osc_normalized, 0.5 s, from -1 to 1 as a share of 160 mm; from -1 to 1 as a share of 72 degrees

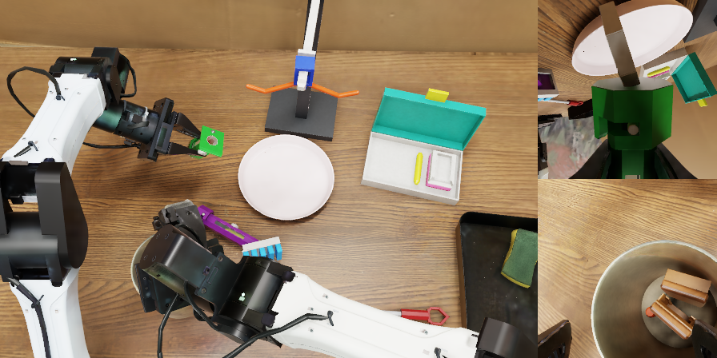R 209 138 168, 37 54 -75, 43 -82 -38, 74. L 430 105 143, -4 -84 -55, 91 -26 33, 24. Camera -2 -2 867, 46 -1 -89, 1 -100 1

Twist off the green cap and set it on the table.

[0.024, -0.077, 0.331, 0.074, 0.072, -0.053, -0.60, -0.008, 0.051, 0.079, 0.014, -0.093, -0.038, 1.00]
